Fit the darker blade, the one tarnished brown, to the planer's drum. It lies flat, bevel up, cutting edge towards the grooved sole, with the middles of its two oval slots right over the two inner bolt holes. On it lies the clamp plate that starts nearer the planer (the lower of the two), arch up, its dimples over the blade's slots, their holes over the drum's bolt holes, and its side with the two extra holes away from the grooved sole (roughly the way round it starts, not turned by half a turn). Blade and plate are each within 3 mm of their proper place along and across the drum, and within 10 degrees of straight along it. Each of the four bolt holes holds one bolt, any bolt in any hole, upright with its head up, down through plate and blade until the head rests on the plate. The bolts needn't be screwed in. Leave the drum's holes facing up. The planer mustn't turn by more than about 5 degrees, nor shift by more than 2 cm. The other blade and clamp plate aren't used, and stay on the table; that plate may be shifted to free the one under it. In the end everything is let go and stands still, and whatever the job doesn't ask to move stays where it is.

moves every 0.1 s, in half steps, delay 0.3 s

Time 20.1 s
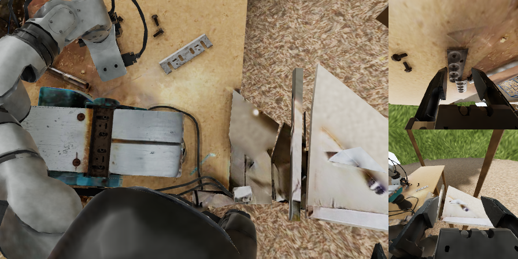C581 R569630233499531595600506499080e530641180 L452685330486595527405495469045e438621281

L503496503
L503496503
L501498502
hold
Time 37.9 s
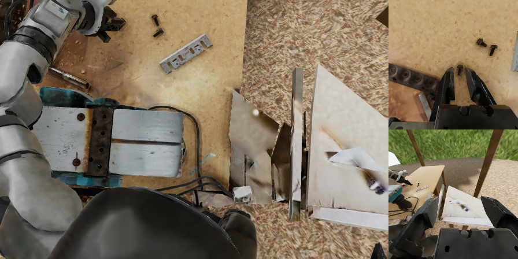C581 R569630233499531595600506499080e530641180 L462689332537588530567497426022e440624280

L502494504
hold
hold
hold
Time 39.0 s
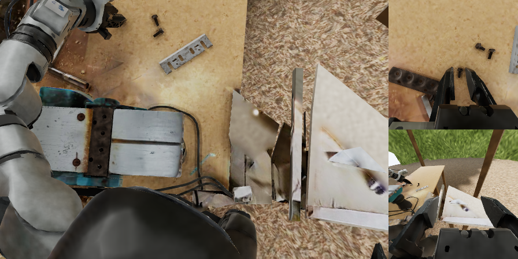C581 R569630233499531595600506499080e530641180 L463688333538587531566497425022e441624281

L506512498500514500500
L504518498501512502500
L501518497501508502500
L499514498
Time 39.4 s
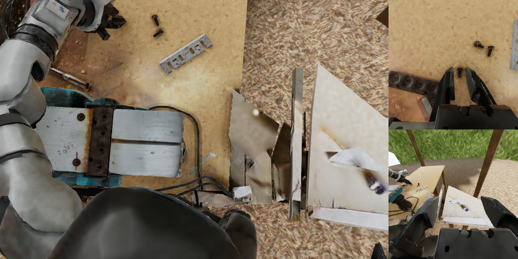C581 R569630233499531595600506499080e530641180 L463688333540587528561498420022e442625281

L502506499
L504504498
L504502500
L504502498
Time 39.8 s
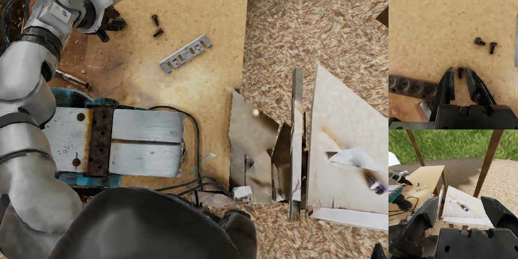C581 R569630233499531595600506499080e530641180 L462691333541587527558498419022e445626282

L504502498500502500478
L504500498500502500478
L500500500500500500489
L500500500500500500489
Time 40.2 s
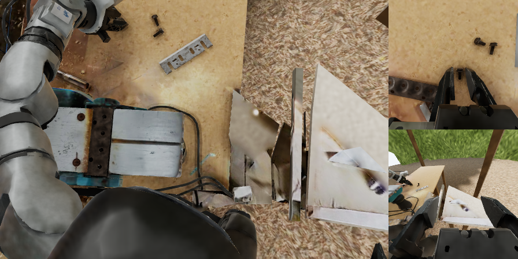C581 R569630233499531595600506499080e530641180 L463691333541587527558498418017e445626282

L500500500500500500489
L501488497498504505490
L502474495497508508490
L506470489493520520490
L512476482491530530490
L514482470485544547490
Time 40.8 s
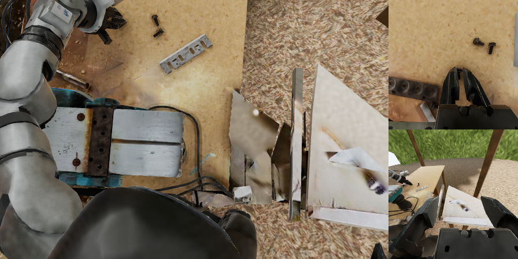C581 R569630233499531595600506499080e530641180 L463690332540588526556499417011e445625282

L508486462483550557490
L506494452484554565490
L507506445482556566490
L505510446485554563490
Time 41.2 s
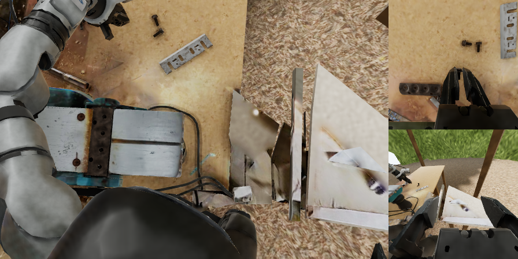C581 R569630233499531595600506499080e530641180 L465684330527595514538503408011e445620284

L501510452488548559490
L497510462492540549490
L500508470495534541490
L499516483498522527490
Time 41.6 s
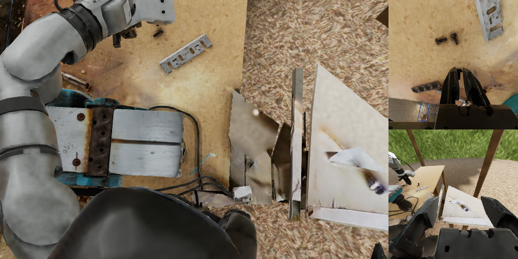C581 R569630233499531595600506499080e530641180 L465682323494600501504501400011e452617287

L499522492500512515490
L503516501502506506490
L500506504
L502500506
